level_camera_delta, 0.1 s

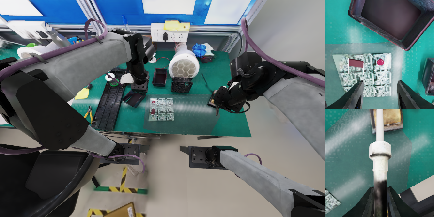R 258 404 170, 9 99 13, 81 0 -59, 14. L -111 416 259, -6 100 -2, 5 2 100, 37. Camera 563, -2 94 35, 100 2 0

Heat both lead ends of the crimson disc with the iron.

R510492509503504497486 L500500500500500500501
